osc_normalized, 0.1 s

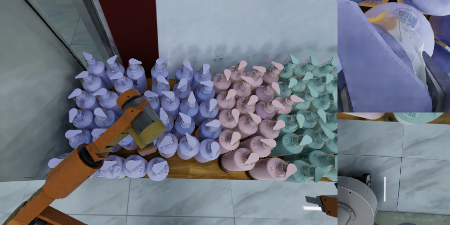R 358 -448 230, 2 4 -100, -1 -100 -4, 84. L 576 91 195, 0 1 -100, -97 -26 0, 30. Camera 445 24 750, 36 -3 -93, -4 -100 2

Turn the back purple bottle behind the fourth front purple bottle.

[0.000, 0.000, 0.000, 0.000, 0.000, 0.000, -1.00, 0.000, 0.000, -0.019, -0.001, 0.001, -0.139, 0.43]
